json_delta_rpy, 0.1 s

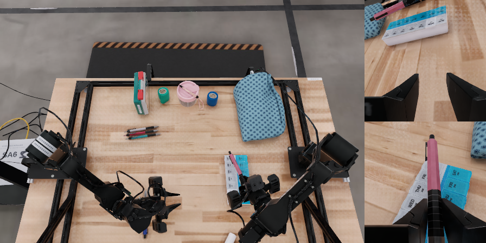R -86 -199 95, 72 28 -63, 36 -93 0, 13. L -152 36 87, 24 -87 -44, -94 -10 -33, 26. Camera -305 5 1044, 43 1 -90, 0 -100 -1

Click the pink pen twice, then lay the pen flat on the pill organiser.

{"right": {"grip": 0.00}, "left": {"position": {"x": -3.8, "y": 0.2, "z": -6.3}, "rotation": {"roll": 1.7, "pitch": 3.0, "yaw": 2.1}, "grip": 0.33}}
